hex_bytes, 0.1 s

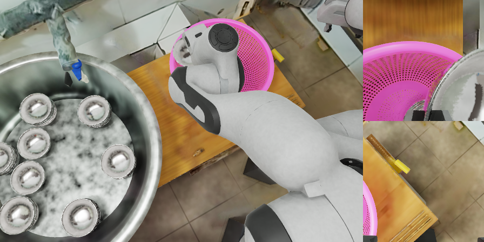R 483 653 476, 2 100 1, 97 -1 -25, 78. L 54 757 420, -14 95 28, -45 -31 84, 3. Camera 995, 0 96 29, 100 0 0

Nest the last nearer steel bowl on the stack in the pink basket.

8008008008008008000006E27DF8B3800800800FFF
